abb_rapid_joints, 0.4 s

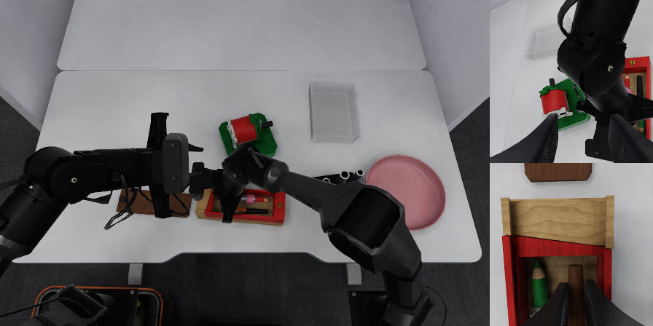R joints 51 122 -85 6 48 -39, 267 47 66, 3 20 -98, 100 -8 1, 12. L joints -27 67 -66 -26 54 78, 236 84 340, 38 -61 -69, -88 -2 -47, 37. Camera -4 -4 876, 41 0 -91, 0 -100 0
T_ROB_R: MoveAbsJ [51.4,121.5,-84.5,5.9,48.2,-39.2], vmax, fine, tool0;
T_ROB_R: g_MoveTo 12.1;
T_ROB_L: MoveAbsJ [-26.9,67.0,-65.5,-26.0,53.7,77.5], vmax, fine, tool0;
T_ROB_L: g_MoveTo 36.8;

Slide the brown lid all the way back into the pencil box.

T_ROB_R: MoveAbsJ [51.2,122.4,-83.3,6.6,47.1,-39.3], vmax, fine, tool0;
T_ROB_R: g_MoveTo 27.1;
T_ROB_L: g_MoveTo 38.2;
